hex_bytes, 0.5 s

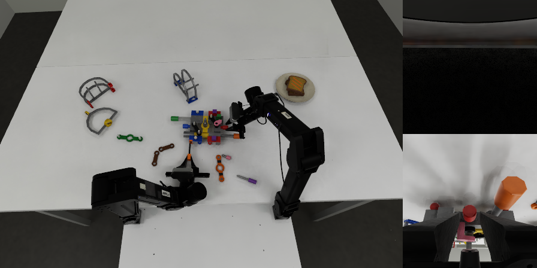R 98 866 519, -64 77 3, -4 1 -100, 29. L -70 877 374, 4 16 99, -100 0 4, 14. Camera 908, -2 87 49, 100 2 0

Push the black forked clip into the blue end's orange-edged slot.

7FD7FC85C7FE800800A9A7EC7F186F8067F87F9FFF
